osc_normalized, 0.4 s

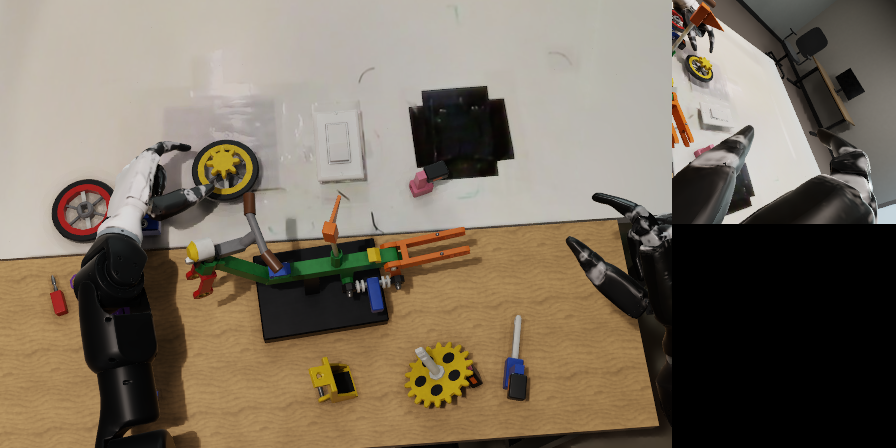R 409 -272 325, 72 67 -14, 49 -36 79, 48, tips 16 81 171, 14 142 190, 6 91 124, -8 97 116, -31 110 118. L 635 149 71, 33 -80 -50, 92 38 0, 59, tips -13 85 165, -13 161 170, -3 110 116, 11 112 111, 35 114 109. Camera 139 15 1118, 35 -4 -94, -12 -99 0

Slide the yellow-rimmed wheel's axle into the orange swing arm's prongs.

[0.000, 0.000, 0.000, 0.000, 0.000, 0.000, -0.13, 0.000, 0.000, 0.000, 0.000, 0.000, 0.000, 0.000, 0.000, 0.000, 0.000, 0.000, 0.000, 0.000, 0.000, 0.000, 0.007, -0.001, -0.004, 0.000, 0.000, 0.000, -0.37, 0.000, 0.000, 0.000, 0.000, 0.000, 0.000, 0.000, 0.000, 0.000, 0.000, 0.000, 0.000, 0.000, 0.000, 0.000]
